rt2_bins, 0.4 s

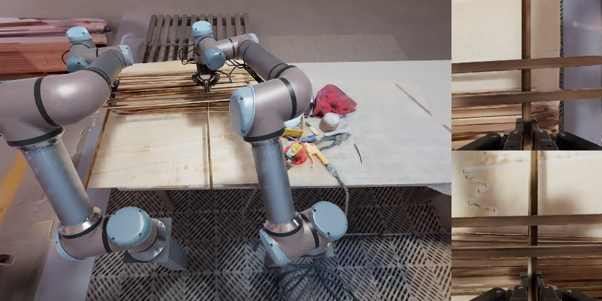R 676 82 118, 1 0 -100, -3 100 0, 11. L 650 542 116, 0 0 -100, 0 100 0, 11. Camera -188 22 944, 52 -2 -85, -3 -100 0

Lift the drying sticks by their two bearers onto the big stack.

0 146 122 127 128 128 128 254 145 122 126 128 128 128 255
